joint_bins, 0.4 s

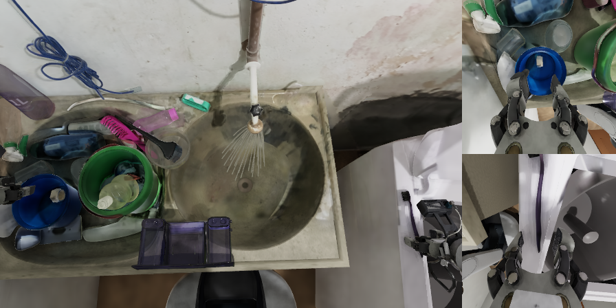R joints -153 -33 145 -113 -20 -4 62, 219 -530 50, 22 0 -98, 2 -100 0, 63. L joints 64 5 -52 -92 -4 -8 -50, 380 547 140, 32 -3 -95, -9 -100 0, 40. Camera 239 -2 854, 30 -1 -96, -3 -100 0

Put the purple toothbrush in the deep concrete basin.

128 128 130 128 130 126 129 0 128 128 128 128 128 128 128 89
